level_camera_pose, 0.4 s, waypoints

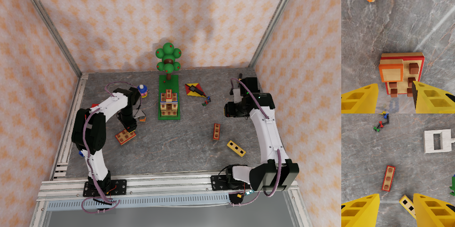R 293 738 459, -2 92 40, 100 0 5, 42. L -227 896 461, -14 98 -12, 62 -1 -79, 41. Camera 956, 0 85 52, 100 0 0
R573685365498592540600500505042 L443724365486598488562499421041

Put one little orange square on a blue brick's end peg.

R573685365498592540600500505041 L443726367485598490562501421042
